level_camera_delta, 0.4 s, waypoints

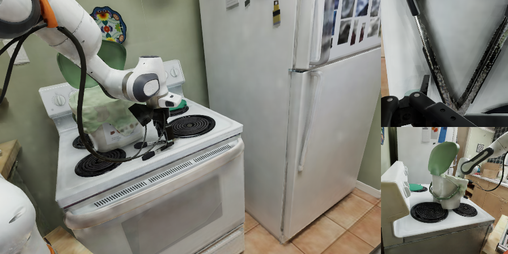R -162 420 766, -4 100 8, -49 -9 87, 88. Camera 434, -6 43 90, 99 13 0

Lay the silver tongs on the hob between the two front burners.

R503432496499500500501
